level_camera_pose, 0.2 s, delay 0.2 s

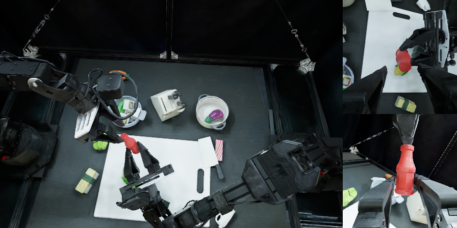R -88 599 190, -43 -21 88, 84 -45 31, 29. L -119 543 216, 61 77 -21, 4 -29 -96, 46. Camera 787, 2 90 44, 100 -2 0
R478650298457479588584455531029 L470636304561577479504471404046

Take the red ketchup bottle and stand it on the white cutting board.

R478650298457479588584455531000 L470637303560577479504471404046
